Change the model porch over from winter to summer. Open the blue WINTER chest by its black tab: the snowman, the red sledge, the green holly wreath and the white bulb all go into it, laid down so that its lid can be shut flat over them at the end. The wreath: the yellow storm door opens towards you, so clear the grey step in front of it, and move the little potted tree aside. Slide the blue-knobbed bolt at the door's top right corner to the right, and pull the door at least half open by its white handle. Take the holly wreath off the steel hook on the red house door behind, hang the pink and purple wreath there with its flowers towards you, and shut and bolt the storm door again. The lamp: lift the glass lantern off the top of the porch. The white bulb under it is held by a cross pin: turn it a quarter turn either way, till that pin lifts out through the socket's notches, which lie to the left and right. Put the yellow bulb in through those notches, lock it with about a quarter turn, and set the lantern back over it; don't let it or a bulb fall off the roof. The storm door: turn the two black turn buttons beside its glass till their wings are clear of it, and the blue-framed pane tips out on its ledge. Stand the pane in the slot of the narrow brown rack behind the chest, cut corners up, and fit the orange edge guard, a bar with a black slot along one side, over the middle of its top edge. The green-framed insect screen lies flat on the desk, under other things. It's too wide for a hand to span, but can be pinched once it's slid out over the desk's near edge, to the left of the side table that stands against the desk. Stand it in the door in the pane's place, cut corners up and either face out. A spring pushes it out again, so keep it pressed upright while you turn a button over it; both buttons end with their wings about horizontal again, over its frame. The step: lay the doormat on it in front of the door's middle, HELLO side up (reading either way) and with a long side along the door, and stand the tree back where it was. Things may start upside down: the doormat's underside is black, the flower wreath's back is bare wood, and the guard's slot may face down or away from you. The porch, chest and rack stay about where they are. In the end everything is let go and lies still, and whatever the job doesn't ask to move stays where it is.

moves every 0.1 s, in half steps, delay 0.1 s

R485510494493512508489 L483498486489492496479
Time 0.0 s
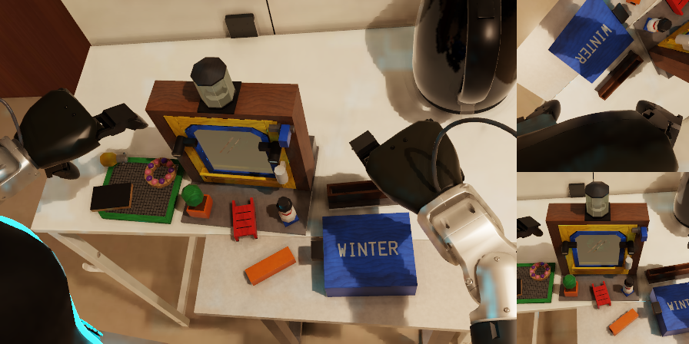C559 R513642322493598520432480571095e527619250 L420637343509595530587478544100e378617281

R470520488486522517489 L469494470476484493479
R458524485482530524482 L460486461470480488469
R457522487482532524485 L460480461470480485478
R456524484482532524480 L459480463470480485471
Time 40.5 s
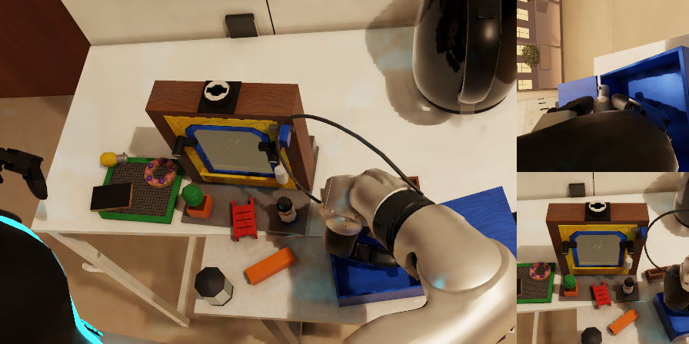C559 R514664307578551463447584505021e520603281 L396632322528594479559501581031e371607265

R506524497
R507520495
R507514495
R507508495
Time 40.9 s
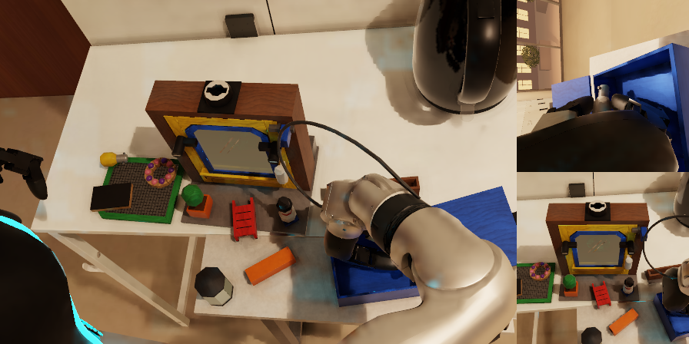C559 R514666307578551463447584505021e519604282 L396632322528594479559501581031e371607265

R505508496498498496523
R505508496498498496523
R507506495498500496518
R506504497499500497511
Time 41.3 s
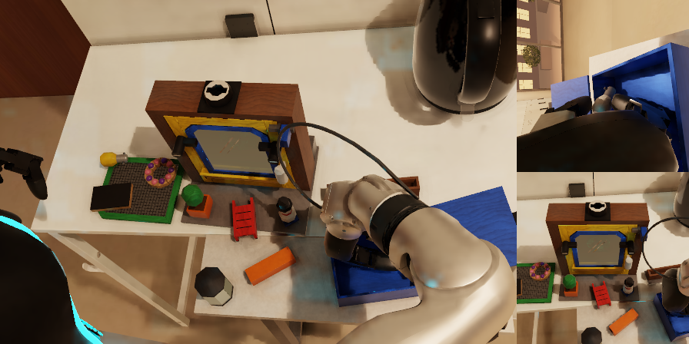C559 R514667307578550463447585504028e519605282 L396632322528594479559501581031e371607265

R504502498498500499509
R504502498498500499507
R503500499500500500506
R500500500500500500506
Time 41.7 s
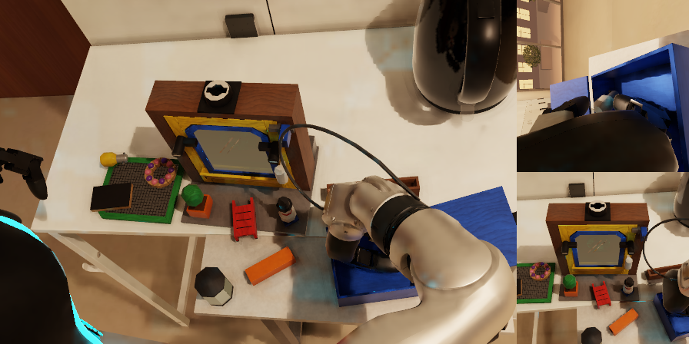C559 R515667307578550463447585504031e519605282 L396632322528594479559501581031e371607265

R500500500500500500505
R500500500500500500505
R500500500500500500505
R500500500500500500505
R500500500500500500505
R495484501500500500505 L501518522499490502508
R488468505500500500505 L504538546498482503508
R484456507500500500505 L502554561497474505500
R487468506501500503505 L499544538494480506500
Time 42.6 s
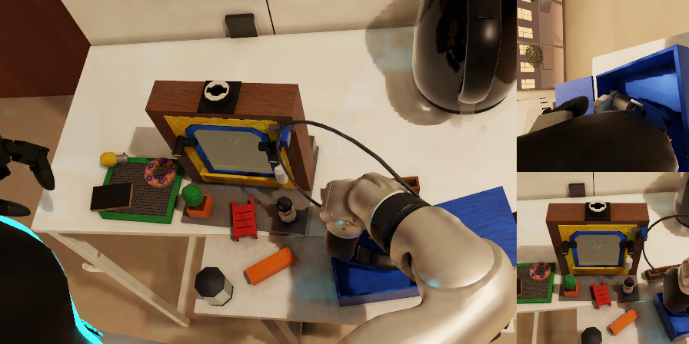C559 R514662308579549463448586504032e520603282 L397637330529594482551500586032e372609270

R491472504501504505500 L497548537494480506507
R494470503504506509500 L501552547494478506507
R492464502506508510500 L502556561497474505506
R490476501504504509500 L497544537496480507505
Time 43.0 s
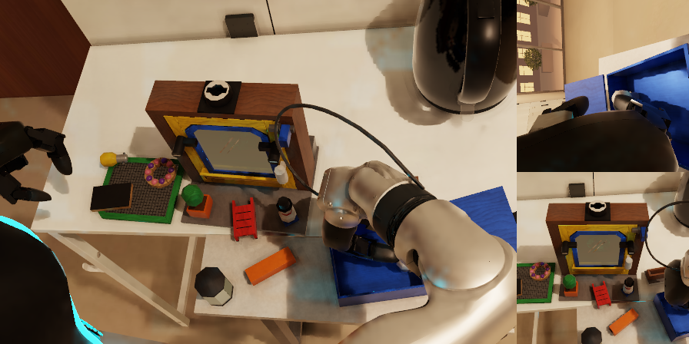C559 R514658308576551461447584507032e521601281 L398643338531594484541502591033e375612276

R494480503506508513496 L495548536495480509508
R501480503511512518500 L500548548498478508508
R504476500513518521500 L504554565498476508507
R496484502509510517500 L496540539498482508506
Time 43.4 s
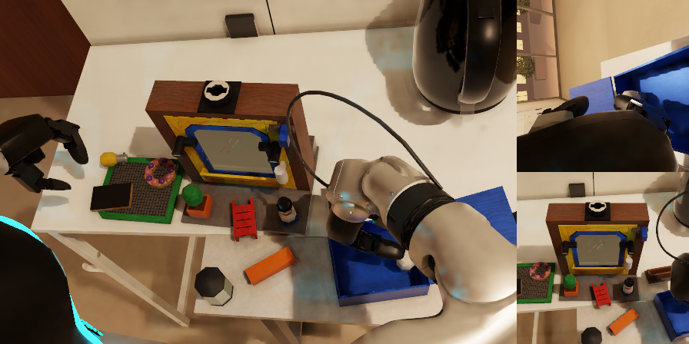C559 R516655307570558457442580514032e523598278 L399651347531594487529504596035e379617283

R496484502510512519500 L494542538497482510506
R501480503512516523500 L500544548498480508505
R502480501513516521500 L502540552499480506505
R500476500514518524500 L496542546497480510505
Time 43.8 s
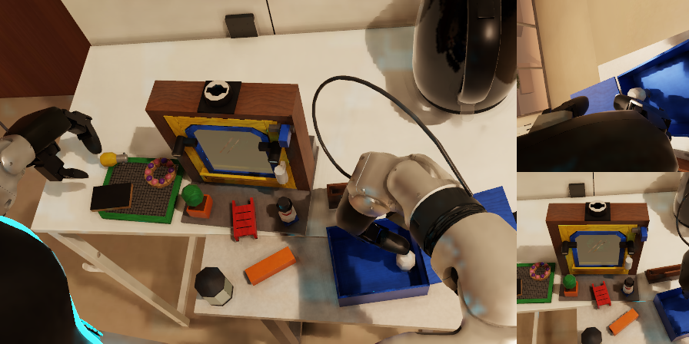C559 R517652307560566455437574525032e526596273 L400658355531594489517506598036e387620291

R503472499516520528500 L497544549498480511505
R507468500518524533500 L500532537499488509505
R505468499520524534500 L494518515499496509505
R504468500520526534500 L496504502500502507505
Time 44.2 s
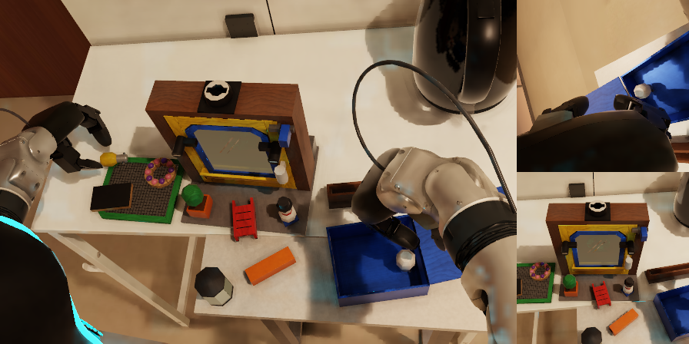C559 R520647306542578454431560540032e529593266 L399664360529595490506508599036e393621297

R506466501521526533500 L509496505502506504505
R506466501520526534500 L509496505501506503505
R509466501520526534500 L509496505501506503505
R509466501520526534500 L507496504501504503505
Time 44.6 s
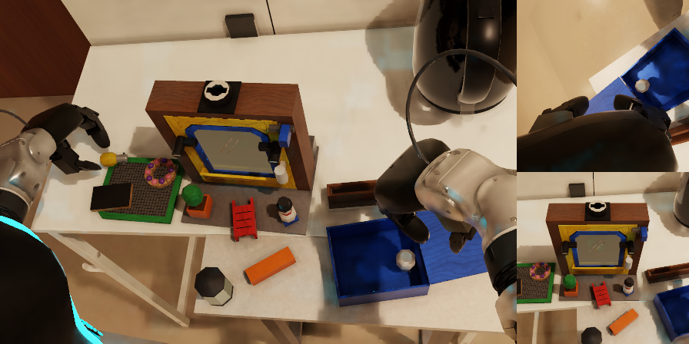C559 R522642305520588457431543557032e530590259 L399664361528595490507508599036e393621297

R510464503521526533500 L506498501501502503505
R510464503521528533500 L506496501502502501505
R512464503521528533500 L502498501500500500505
R507474504515518522500 L500500500500500500505
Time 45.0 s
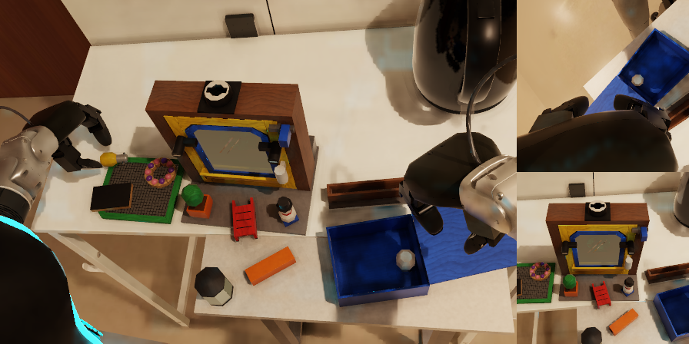C559 R525637304497593465436526573032e530588254 L400663361527596491508507599036e393621297

R504476505514516520500 L498502499500500500505
R504476505514516520500 L500500500500500500505
R508474502516518521500 L500500500500500500505
R504480505512512516500 L500500500500500500505
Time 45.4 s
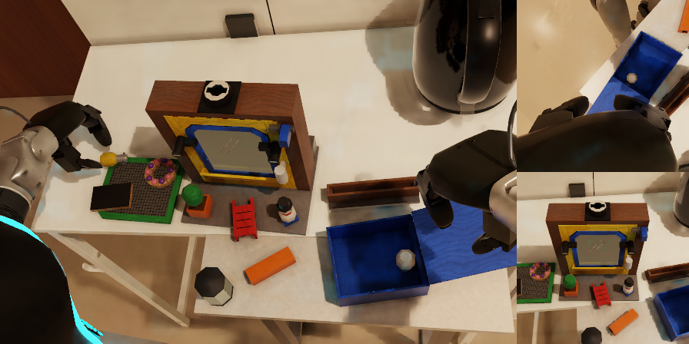C559 R526633304485595472441514580032e530587251 L400664361527596491508507599036e393621297

R505484503510510515500 L500500500500500500505
R505484503510512515500 L500500500500500500505
R506482501510514515500 L500500500500500500505
R508480502512514516500 L500500500500500500505
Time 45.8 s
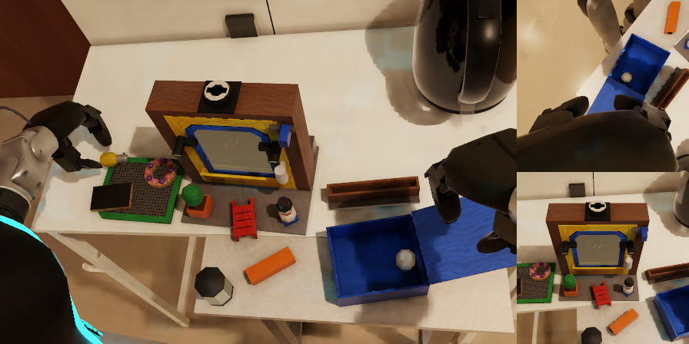C559 R527631304477594477446507584032e530586249 L400664361527596491508507599036e393621297

R506484501509512512500 L500500500500500500505
R503488502507508508500 L500500500500500500505
R501492503504504505500 L500500500500500500505
R500496504 L500500500500500500505
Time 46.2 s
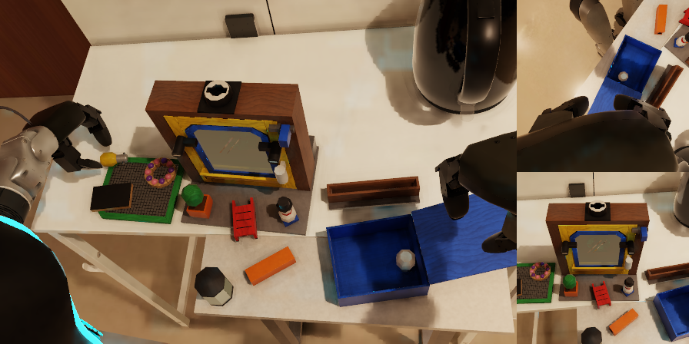C559 R528630303472594480449503586032e530586248 L400664361527596491508507599036e393621297

R500496504 L500500500500500500505
R500496504 L500500500500500500505
R500496504 L500500500500500500505
R501496503 L500500500500500500505
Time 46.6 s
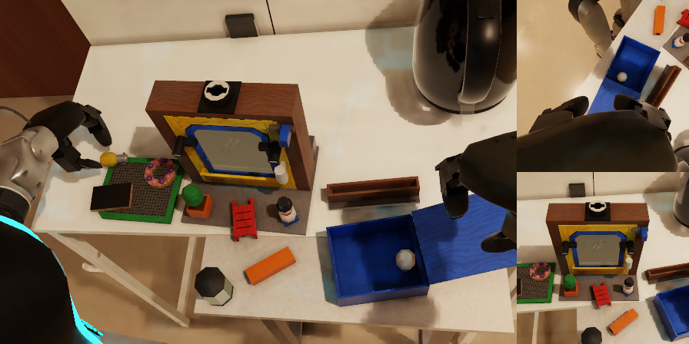C559 R528630304471594481450502586032e530586248 L400664361527596491508507599036e393621297

L500500500500500500505
L500500500500500500505
L500500500500500500505
L500500500500500500505
L500500500500500500505
L503512499500500500505
L505520499500500500505
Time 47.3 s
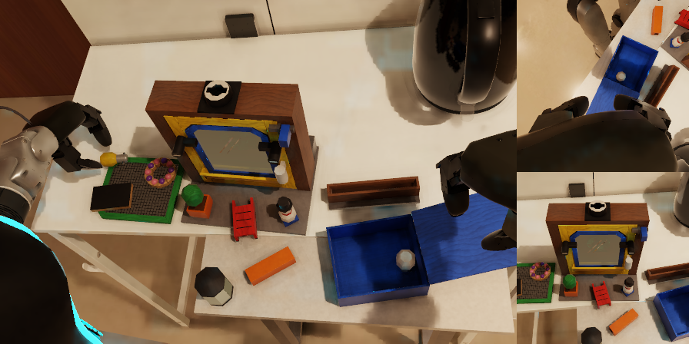C559 R528629304470594482450501586032e530586248 L400664361528596491508507599036e394621297

L505524499500500500505
L503516499500500500505
L503514499500500500505
L504514500502500501505
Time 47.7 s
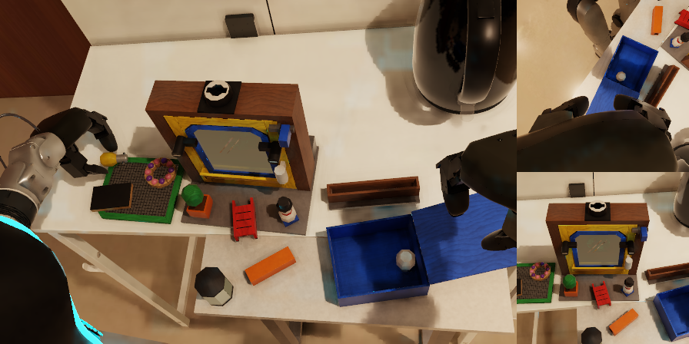C559 R528629304470594482450501586032e530586248 L401668360528596490508508599036e395622298

L506516501502500501505
L506514501502500501505
L503512502500500500505
L502506501500500500505
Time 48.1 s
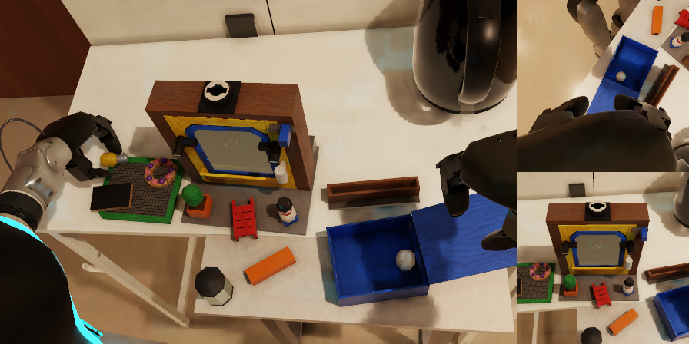C559 R528629304470594482450501586032e530586248 L402671360528596491507507599036e397623298

L500502500499502502505
L500500500499502502461
L500500500499502502461
L500500500500500500476
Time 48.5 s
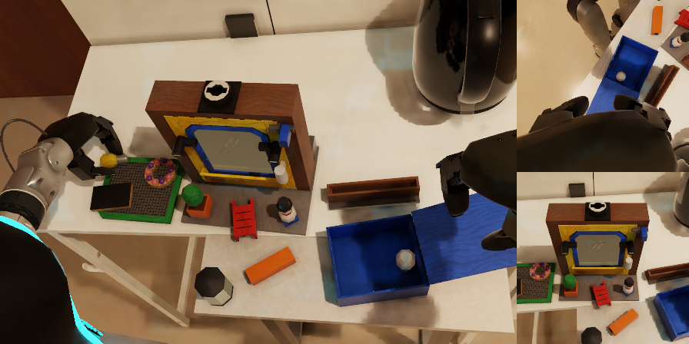C559 R528629304470594482450501586032e530586248 L402671360527596490508508599023e397623299

L500500500500500500482
L500500500500500500482
L500500500500500500482
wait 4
L500480500
L500460500502502501490
L508440502511508509490
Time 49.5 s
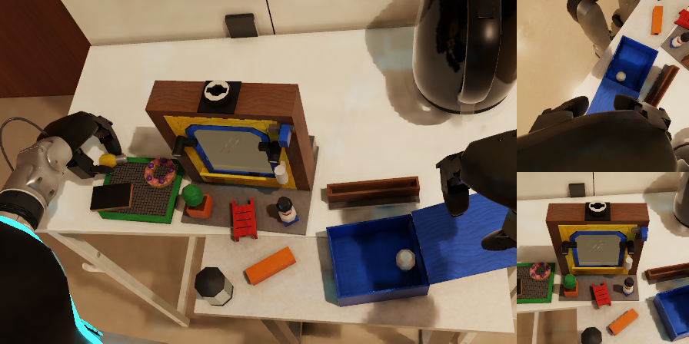C559 R528629304470594482450501586032e530586248 L401668360526596490509508599023e395622297

L513430505519514515490
L519426506525518521490
L520426505527522525490
L524430502529524526490
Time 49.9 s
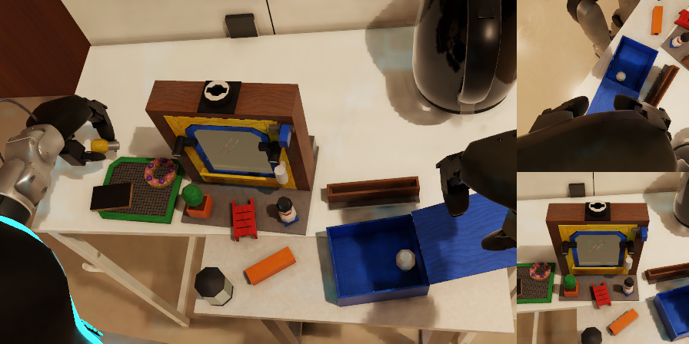C559 R528629304470594482450501586032e530586248 L405657360515599500519498598023e390621294

L524432502531524527490
L526434503532524525490
L526434503533524523490
L527436502533524523490
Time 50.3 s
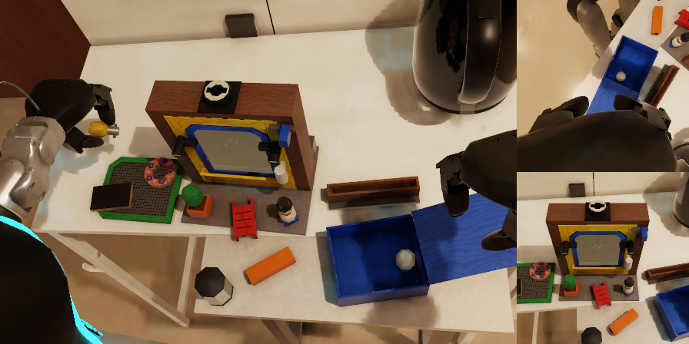C559 R528629304470594482450501586032e530586248 L410646360501599516536485592023e387619292

L528436500535524523490
L530438501535524523490
L530438501535524520490
L531440499535524520490
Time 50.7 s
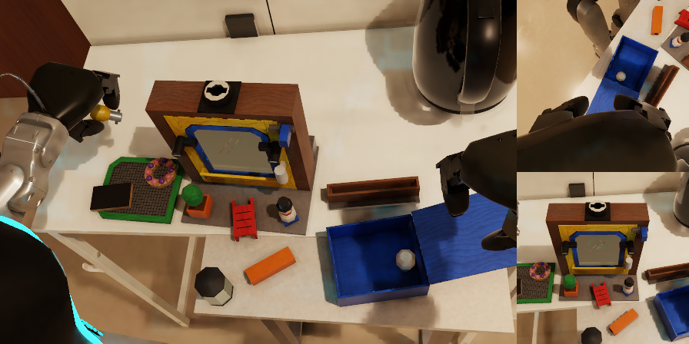C559 R528629304470594482450501586032e530586248 L415637360492594534553475581023e385617292

L533438498536526521490
L533438498537526519490
L533438498536526518490
L534442497536526518490
